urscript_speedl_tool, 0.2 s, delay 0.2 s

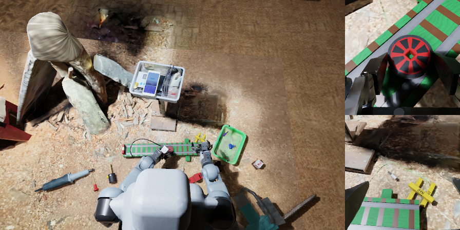R 190 1349 385, -9 59 80, 99 0 11, 101. L -23 1506 360, 49 73 49, 72 -2 -69, 56. Camera 1568, 0 92 40, 100 0 0

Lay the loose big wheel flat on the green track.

speedl(in_tool([0.000, 0.000, 0.000, 0.00, 0.00, 0.00]), a=5) # right
rq_move(0) # right
speedl(in_tool([-0.012, -0.003, 0.008, 0.00, 0.00, 0.00]), a=5) # left
rq_move(217) # left
